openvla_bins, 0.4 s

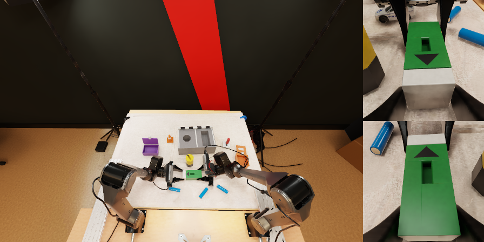R 102 316 839, -77 41 49, 0 -77 64, 44. L 3 318 841, 92 25 29, -1 77 -63, 44. Camera 876, -3 -63 -77

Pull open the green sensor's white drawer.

128 128 128 128 128 128 0 116 128 128 128 128 128 0
